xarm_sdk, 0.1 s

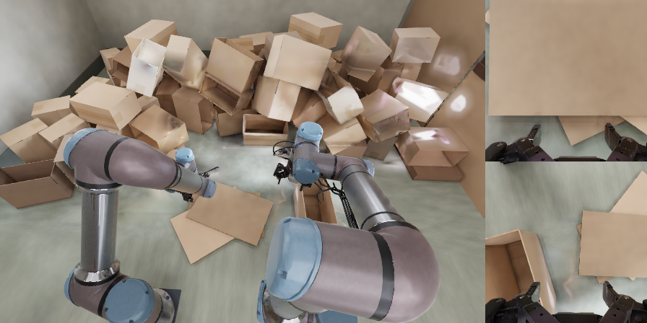R 455 -204 276, 2 6 -100, 30 95 6, 87. L 550 247 30, -1 0 -100, -94 34 1, 88. Camera -116 -35 1074, 66 3 -75, 5 -100 0
right.set_servo_cartesian([454.9, -204.1, 276.3, 176.5, 0.3, 162.7])
right.set_gripper_position(847)
left.set_servo_cartesian([549.7, 246.9, 30.0, 179.7, 0.0, -109.9])
left.set_gripper_position(850)

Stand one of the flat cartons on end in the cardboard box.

right.set_servo_cartesian([468.4, -174.0, 197.8, 175.8, -0.3, 158.2])
right.set_gripper_position(845)
left.set_servo_cartesian([549.7, 246.9, 30.0, 179.7, 0.0, -110.0])
